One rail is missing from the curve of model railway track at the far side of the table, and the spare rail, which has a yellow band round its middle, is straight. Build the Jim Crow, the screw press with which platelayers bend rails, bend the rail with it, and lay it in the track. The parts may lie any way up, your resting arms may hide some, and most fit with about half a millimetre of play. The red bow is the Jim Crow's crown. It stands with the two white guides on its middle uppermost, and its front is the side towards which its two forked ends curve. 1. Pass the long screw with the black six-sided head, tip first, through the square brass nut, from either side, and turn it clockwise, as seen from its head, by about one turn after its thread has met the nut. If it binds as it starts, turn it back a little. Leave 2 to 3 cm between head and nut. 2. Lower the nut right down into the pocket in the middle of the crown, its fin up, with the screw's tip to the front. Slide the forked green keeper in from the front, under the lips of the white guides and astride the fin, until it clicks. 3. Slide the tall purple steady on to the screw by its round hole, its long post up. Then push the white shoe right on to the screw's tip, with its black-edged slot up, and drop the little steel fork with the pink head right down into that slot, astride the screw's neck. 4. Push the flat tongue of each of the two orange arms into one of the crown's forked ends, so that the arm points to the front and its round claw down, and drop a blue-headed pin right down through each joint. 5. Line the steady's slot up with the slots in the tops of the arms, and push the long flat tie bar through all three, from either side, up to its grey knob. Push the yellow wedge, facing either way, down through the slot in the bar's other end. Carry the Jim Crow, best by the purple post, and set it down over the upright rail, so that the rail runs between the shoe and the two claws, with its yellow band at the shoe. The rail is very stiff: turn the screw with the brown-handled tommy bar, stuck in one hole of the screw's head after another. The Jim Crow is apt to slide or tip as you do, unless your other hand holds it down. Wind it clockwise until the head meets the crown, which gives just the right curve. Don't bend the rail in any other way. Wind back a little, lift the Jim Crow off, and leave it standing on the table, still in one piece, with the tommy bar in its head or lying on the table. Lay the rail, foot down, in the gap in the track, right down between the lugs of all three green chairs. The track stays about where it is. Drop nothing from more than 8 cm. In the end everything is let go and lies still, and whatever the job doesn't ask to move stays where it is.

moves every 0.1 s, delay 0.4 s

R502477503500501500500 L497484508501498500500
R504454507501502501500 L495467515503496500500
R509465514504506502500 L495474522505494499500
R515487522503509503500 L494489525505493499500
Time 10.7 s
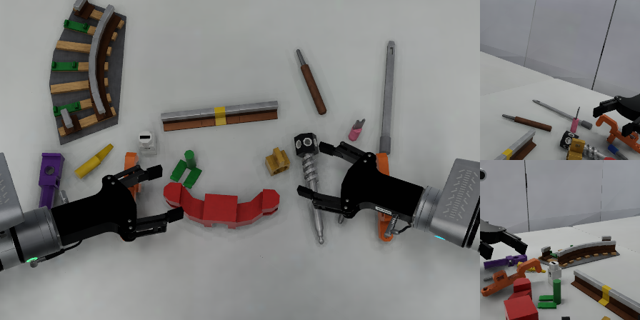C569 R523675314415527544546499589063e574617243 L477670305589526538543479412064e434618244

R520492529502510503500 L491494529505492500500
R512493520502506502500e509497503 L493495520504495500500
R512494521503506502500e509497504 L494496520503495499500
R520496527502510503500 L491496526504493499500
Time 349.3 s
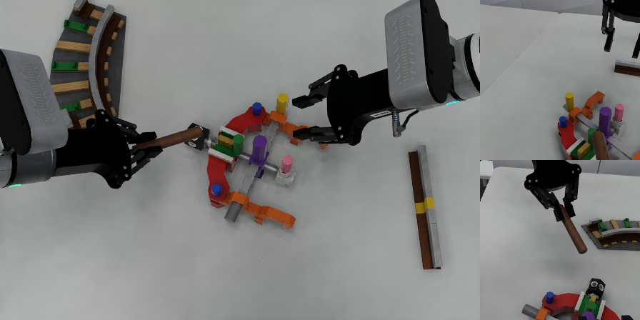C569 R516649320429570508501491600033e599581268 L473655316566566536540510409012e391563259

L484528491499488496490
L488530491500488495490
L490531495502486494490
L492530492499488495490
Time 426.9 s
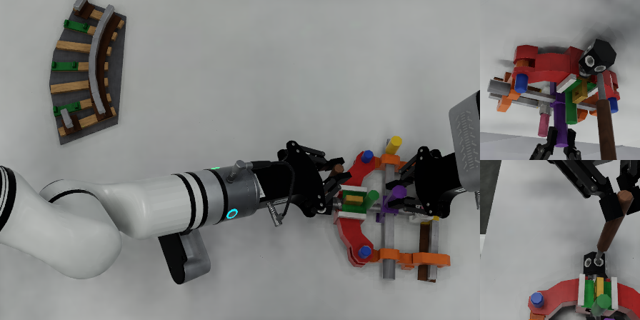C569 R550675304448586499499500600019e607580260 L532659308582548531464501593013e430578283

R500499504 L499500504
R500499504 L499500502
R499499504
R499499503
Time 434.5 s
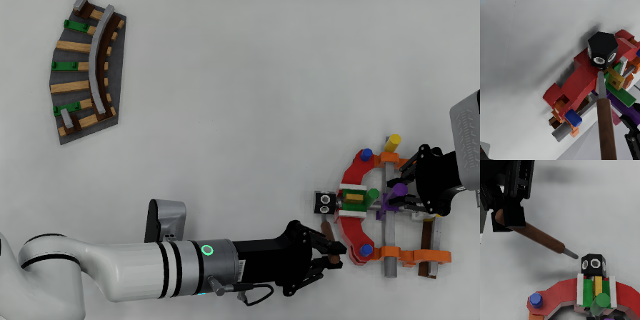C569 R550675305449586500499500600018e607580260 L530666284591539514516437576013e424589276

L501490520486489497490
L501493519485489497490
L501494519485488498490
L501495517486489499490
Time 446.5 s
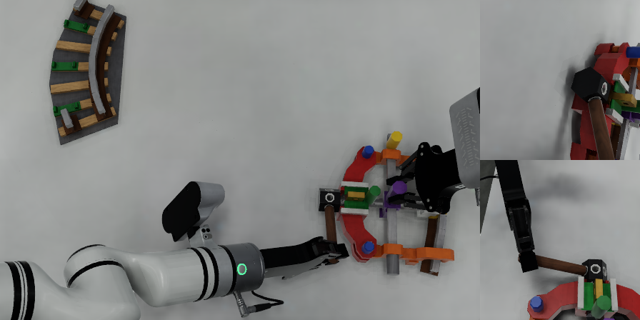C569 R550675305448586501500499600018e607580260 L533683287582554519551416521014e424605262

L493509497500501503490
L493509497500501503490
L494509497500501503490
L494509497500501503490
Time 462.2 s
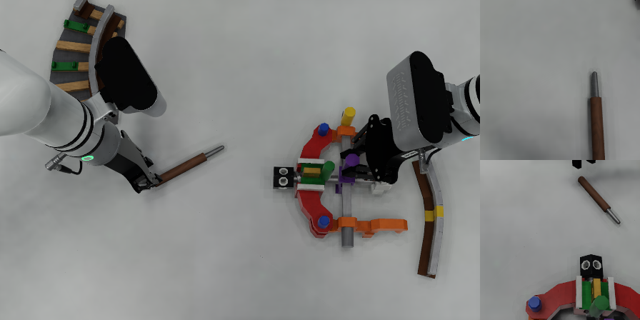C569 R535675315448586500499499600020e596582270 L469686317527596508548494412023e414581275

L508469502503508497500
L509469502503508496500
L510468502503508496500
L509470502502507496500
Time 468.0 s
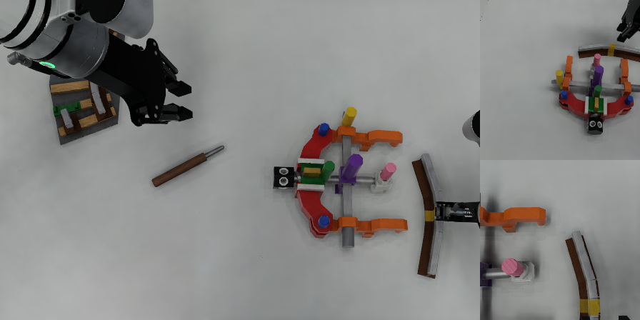C569 R571682300502596526600500492028e610571261 L485637320550586507505505400023e407561276

R499511501
R499507501
R500506501
R500507501
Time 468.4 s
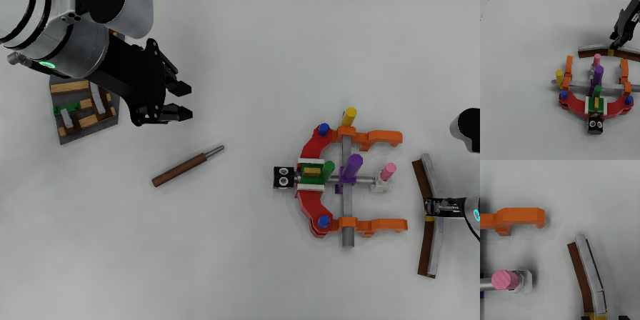C569 R571688303502597526600500492028e607575263 L485637320550586507505505400023e407561276

R500508501
R499508501
R499506500
R499503499499500500472
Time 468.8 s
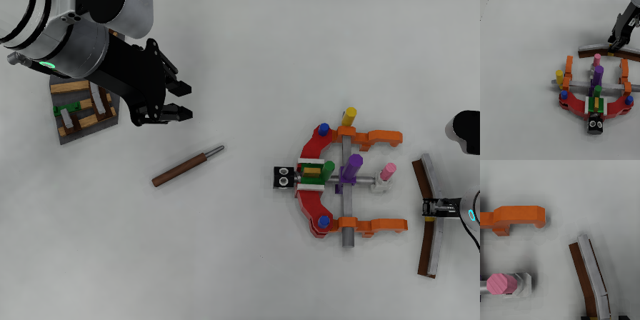C569 R571691303502597526600500492028e606578263 L485637320550586507505505400023e407561276

R500501499499500500472
R500500500500500500485
R500500501500500500491
R499500500500500500491
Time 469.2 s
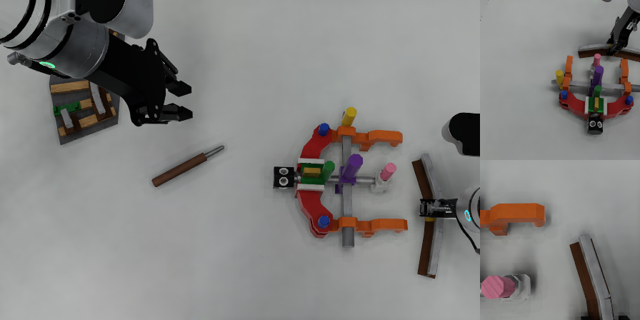C569 R571694304502597525600500492022e605579263 L485637320550586507505505400023e407561276

R500500500500500500491
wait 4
R499480500
R499460500500499500491
R500454505500491501491
R503459504500484501491
R502461504500484502491
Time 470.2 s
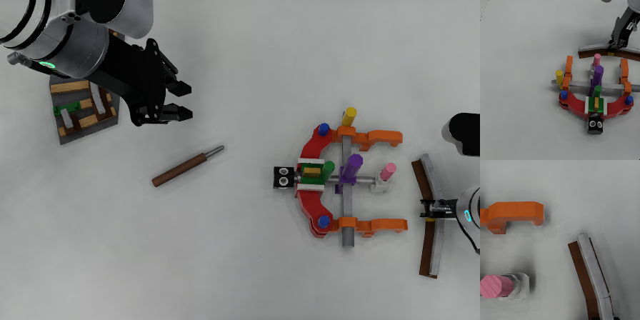C569 R570693303502597524600500492010e605577263 L485637320550586507505505400023e407561276

R501461504500484502491
R495462506501484503491
R489464507501484503491
R479474509501484503491
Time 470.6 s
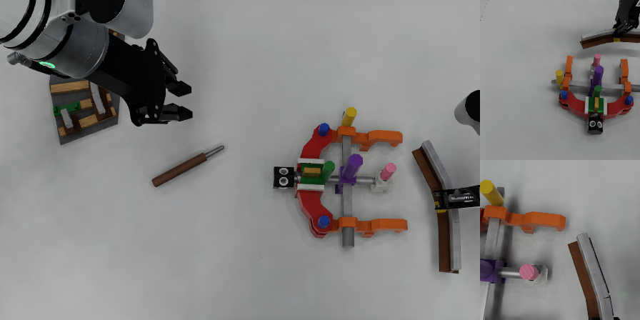C569 R569677303496597523600502509010e609563263 L485637320550586507505505400023e407561276

R470481512501484503491
R480491508501491502491
R478496507501490503491
R471499508501485503491
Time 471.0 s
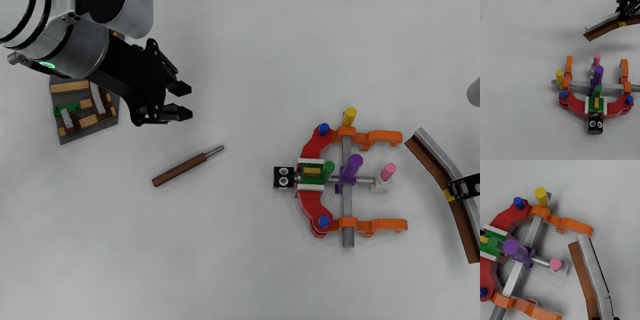C569 R566663304487597520594505535010e610550261 L485637320550586507505505400023e407561276

R476498507501491503491
R475499506501490502491
R470500508502485503491
R475498507502490503491
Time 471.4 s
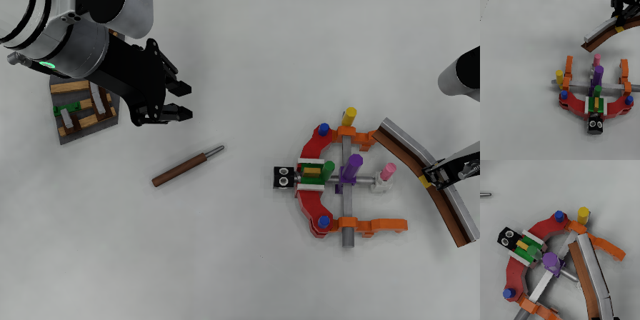C569 R556659308480596519585508552010e608549264 L485637320550586507505505400023e407561276

R477500506501491503491e490503510
R470500509502486503491
R475498507502491503491
R475499505502490503491
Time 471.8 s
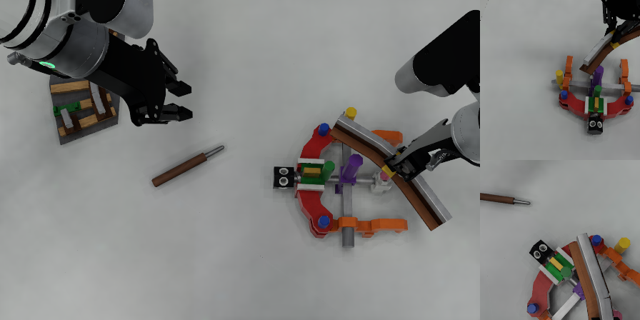C569 R547659310474595517575509566010e605552268 L485637320550586507505505400023e407561276

R470500508503485504491
R475499506502491504491
R476500504502491503491
R469500507504486503491
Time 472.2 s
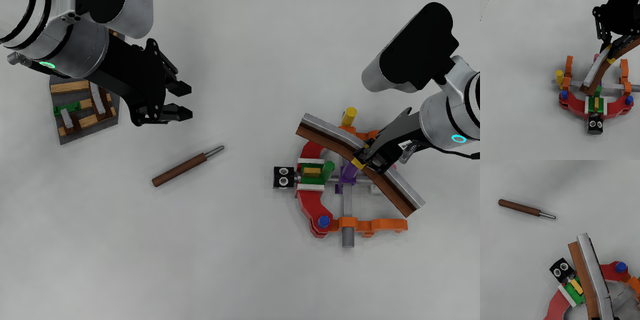C569 R536659313468594515562509578010e600555272 L485637320550586507505505400023e407561276

R474499505502491503491
R478500503502492503491
R478500506503490503491
R475499506503491504491
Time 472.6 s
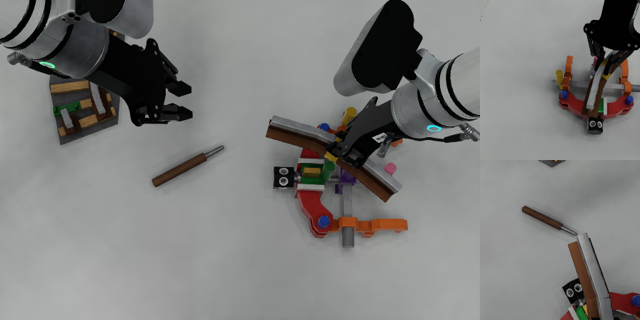C569 R527659316462591513547507588010e596560275 L485637320550586507505505400023e407561276

R485499502501495502491
R488499501501496502491
R487499503502495502491
R487499503501495502491
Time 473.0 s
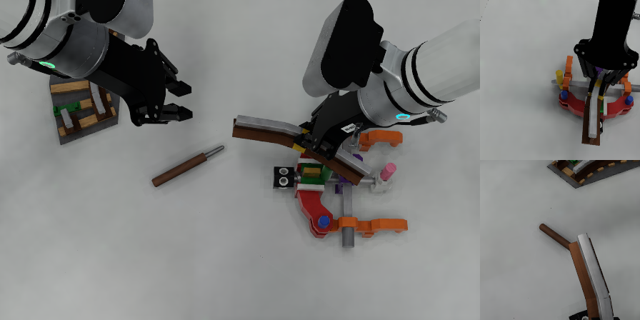C569 R517659319456589511533504594010e592564278 L485637320550586507505505400023e407561276

R489499502501496502491
R490499502501497502491
R491499502501497501491
R492499502501497501491
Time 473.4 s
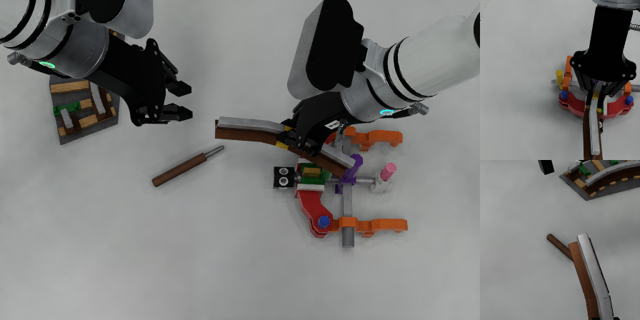C569 R512659320454588510526503597010e589567279 L485637320550586507505505400023e407561276

R491499502501497502491
R494499501
R497499500
hold
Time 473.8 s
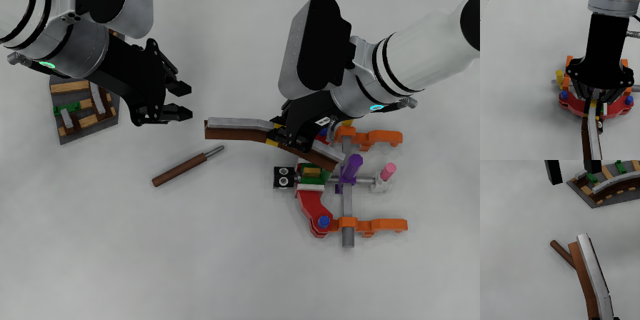C569 R509659321452587509520501598010e587568280 L485637320550586507505505400023e407561276

hold
hold
hold
hold
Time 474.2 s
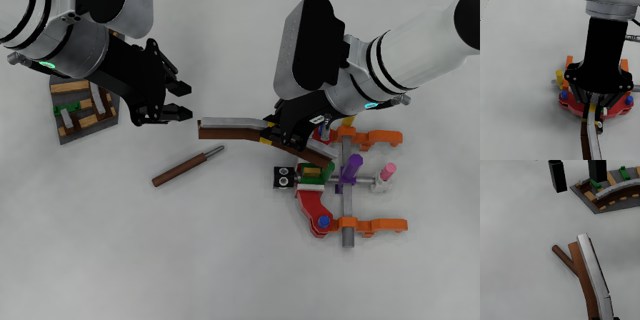C569 R507659321451587508518501598010e586569280 L485637320550586507505505400023e407561276

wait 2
L511510501
L523520502500499501500
L522517500
L522515500500500500500
L520518502
L520517500
L515514500
L511513500
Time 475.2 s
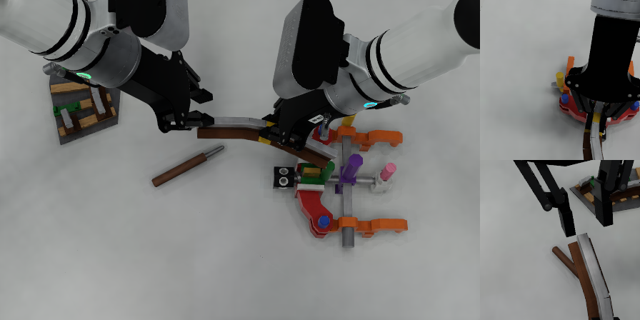C569 R507658321450586508518501598010e586569280 L491643321549587507506505400023e412564279

L509512500
L508509500
L506506499
L505506500
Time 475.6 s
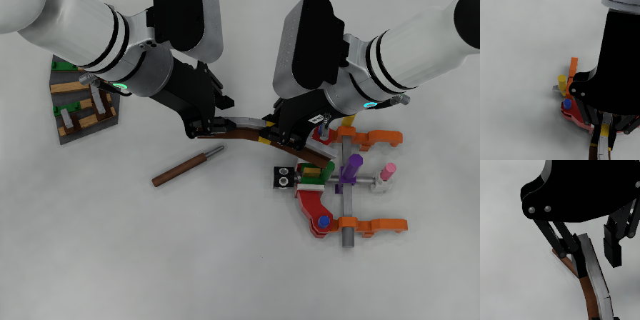C569 R507658321450586508519501598010e586569280 L497649322549587508507505400023e417568281

L504506500
L504506500
L505506500
L504505500
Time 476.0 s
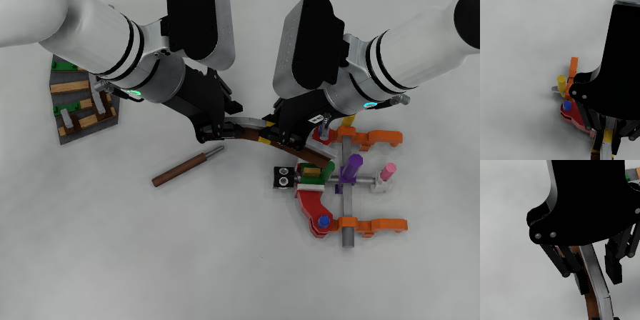C569 R507658321450586508519501598010e586569280 L499653322549587507507505400023e419570282

L503503499501500500477
L502501500501500500477
L502500499500500500489
L501500500500500500492
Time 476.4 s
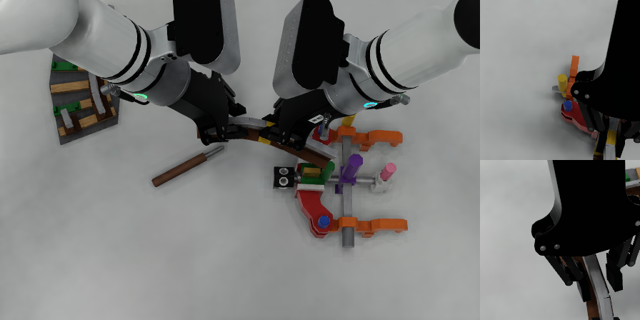C569 R507658321450586508519501598010e586569280 L501655322549587507507505400023e420571282

L501500500500500500492
L501500500500500500492
hold
hold
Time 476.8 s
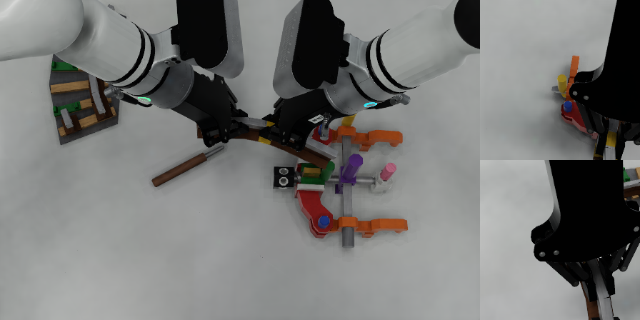C569 R507658321450586508519501598010e586569280 L501656322548587508507505400010e421572282

hold
hold
R499500500500499500523
R499500500500499500523
R500500500500500500518
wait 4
R503496500
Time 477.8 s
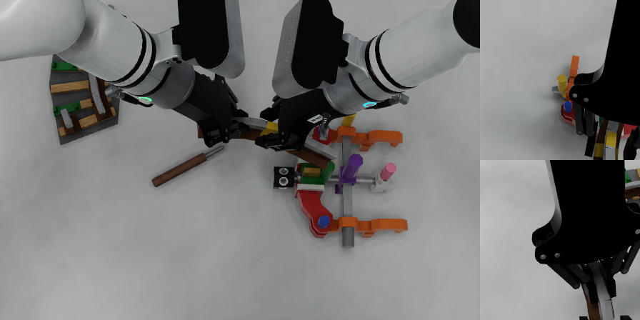C569 R507658321450586508518501598031e586569280 L501656322548587508507505400010e421572282

R505492499
R511481498 L491502504500494501492
R517472497 L483505509499488502492
R518473499 L479506511500489503492
R511486500 L477506512501486503492
R504497500 L474507514500483503492
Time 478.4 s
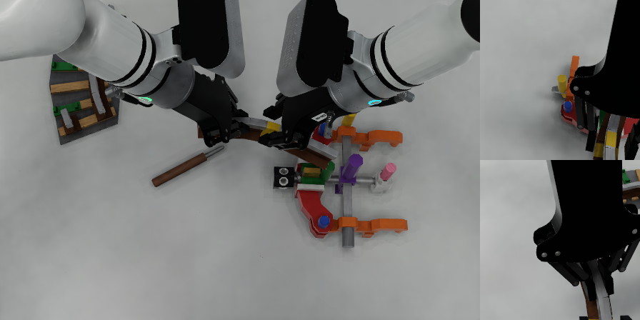C569 R508657321450586508518501598031e587568280 L501656322548587508507505400010e421572282

L470508516501483504492
L470508516501482503492
L471507515502482502492
L471508515502482502492
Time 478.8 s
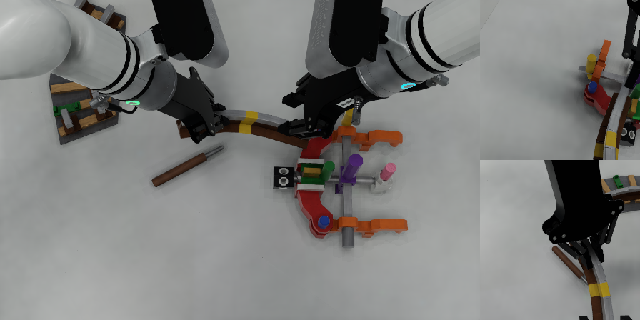C569 R513648320450586509518501598031e592562278 L493658326543589517529504404010e417570281

L471508515502483502492
L471508515503482502492e495497498
L471508514503482501492e495499497
L472507515504483501492
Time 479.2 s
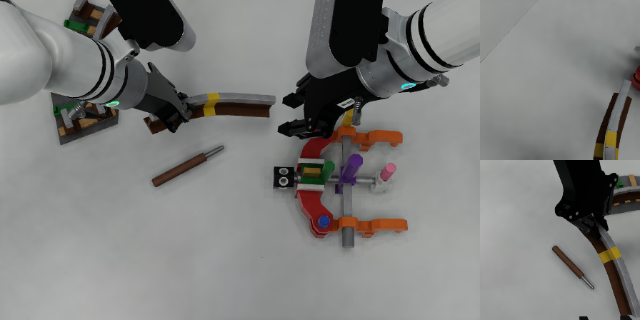C569 R513648320450586508518501598031e592562278 L481662332533590528554506416010e414568279

L472507516504483500492
L471509513504483500492
L472509513504482499492
L472510512504483499492
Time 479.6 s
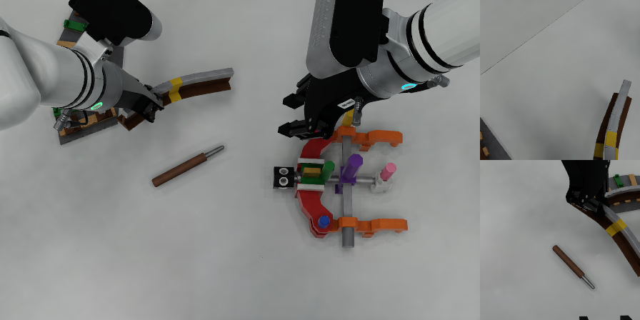C569 R513648320450586508518501598031e592562278 L470665338523589539576509435010e411569278

L472510512505483499492
L471510512505482499492
L472510512506483498492
L472510513506483497492
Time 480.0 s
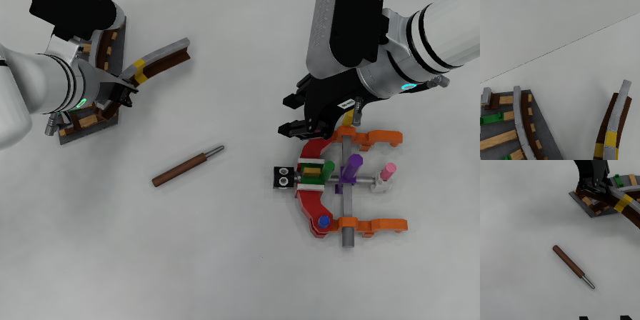C569 R513648320450586508518501598031e592562278 L458668344512586549590511458010e409574275

L472511512506483497492e501516493
L472510512507484497492e503515493
L484506506504492499492
L487506505504493499492
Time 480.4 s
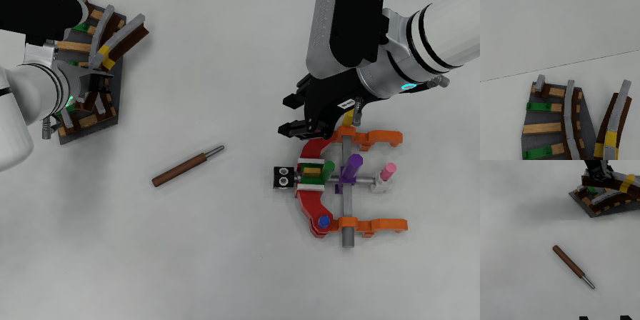C569 R513648320450586508518501598031e592562278 L447671350501582558598510484010e409581272

L485506508505490497492
L483508506504490498492
L490505504503494499492
L494506503502497499492
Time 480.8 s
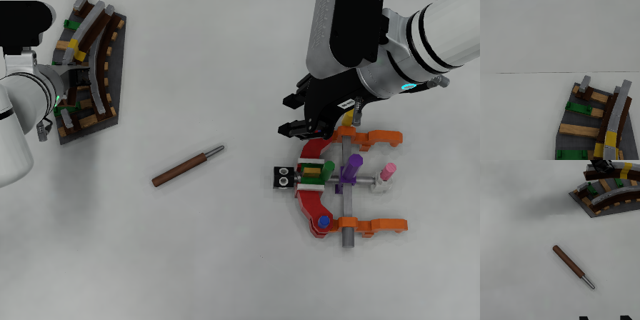C569 R513648320450586508518501598031e592562278 L438674354493578563600507502010e409586270

L493507502502497499492
L493507501502496500492
L496506501501497500492
L497505502501498499492
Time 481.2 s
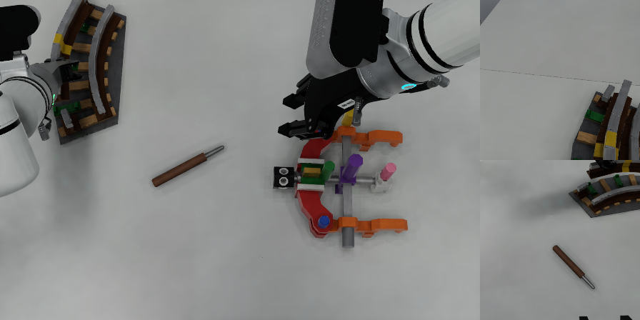C569 R513648320450586508518501598031e592562278 L433676357488574567599503515010e411591267

L495505503502497499492
L495505502502497500492
L497504500
L499502500
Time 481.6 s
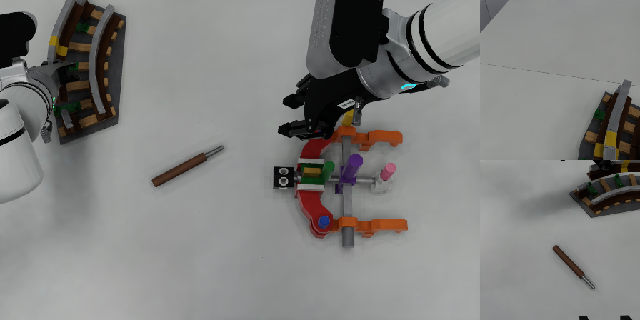C569 R513648320450586508518501598031e592562278 L431679358486572568598501520010e412594266

hold
hold
hold
hold
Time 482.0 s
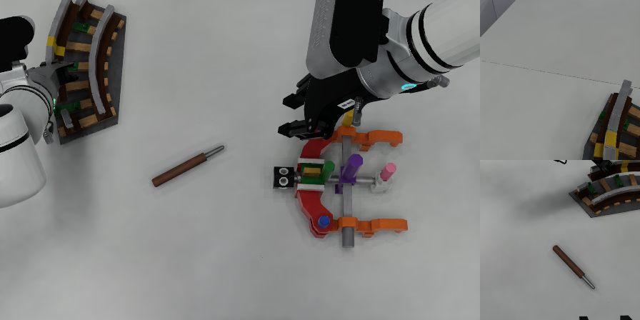C569 R513648320450586508518501598031e592562278 L430680359484571569597500523010e414595266

hold
hold
L500505500
L500509500
L502510499
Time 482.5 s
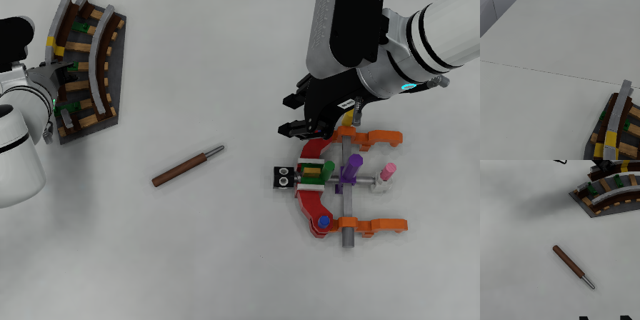C569 R513648320450586508518501598031e592562278 L429681359484571569597500523010e414596266

L502506499
L502505499499500500492
L501506500
L502507500
L503506500
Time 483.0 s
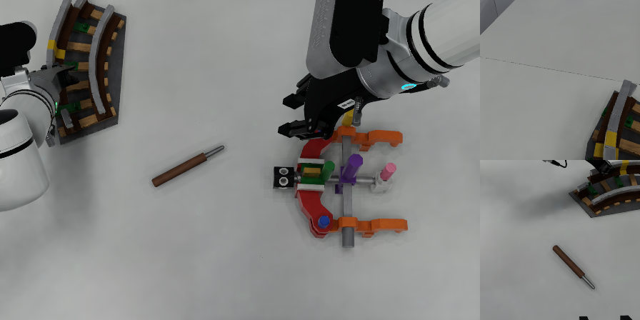C569 R513648320450586508518501598031e592562278 L429683359484571569597500523010e415597265

L503505501499500501492
L502503501
L503501500
hold
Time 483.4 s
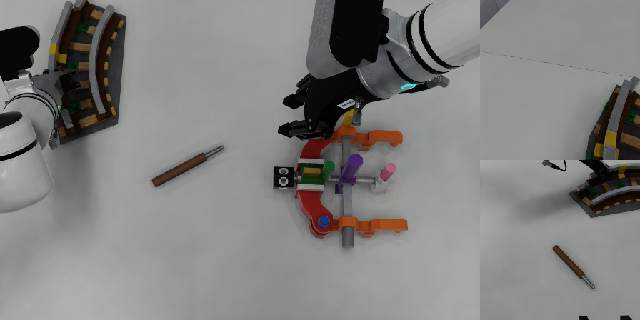C569 R513648320450586508518501598031e592562278 L429686358483571568597500524010e417598266

hold
hold
hold
L500501500
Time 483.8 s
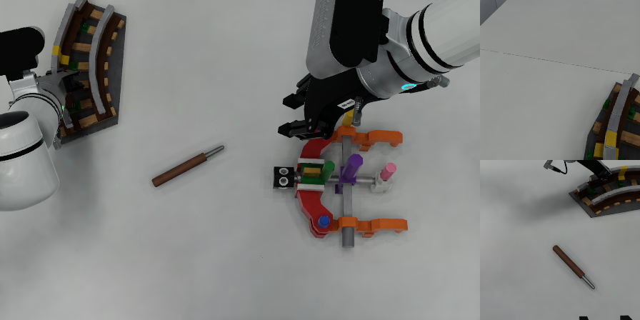C569 R513648320450586508518501598031e592562278 L430687359483572567597501524010e418599266

L501503500
L501504500
L501504500
L501504501
L500504501
L501504501
L501503500
hold
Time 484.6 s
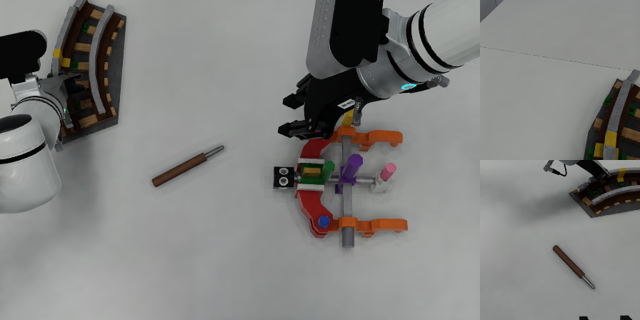C569 R513648320450586508518501598031e592562278 L430688358483572567597501524010e419599266

hold
hold
L500501500
L500502499
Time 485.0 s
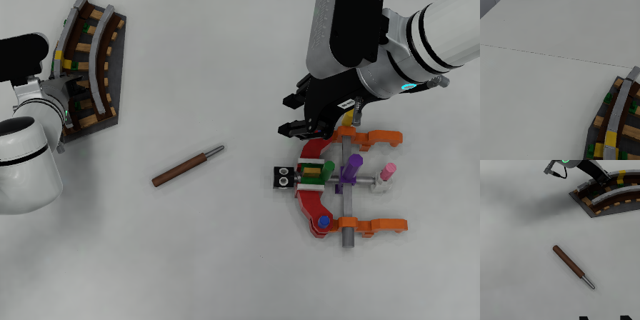C569 R513648320450586508518501598031e592562278 L430690359483572567597501524010e420600266

L500504498
L500504497
L500504497
L500503497
L500502498
